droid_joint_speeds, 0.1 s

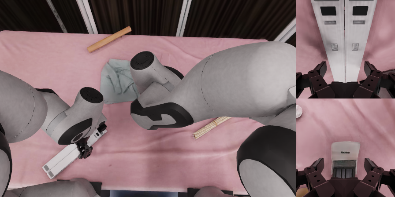R joints 3 13 29 -144 -22 143 119, 358 -34 52, -8 -19 -98, -92 39 0, 80. L joints 14 -1 -18 -173 32 143 -37, 178 285 21, -38 35 -85, -68 -73 0, 76. Camera 90 1 853, 36 1 -93, 6 -100 1

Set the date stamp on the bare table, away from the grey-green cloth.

[0.10, 0.22, -0.14, 0.05, -0.22, 0.13, 0.17, 0.06, -0.23, -0.69, -0.03, -0.10, -0.76, -0.43, 0.62, 0.10]
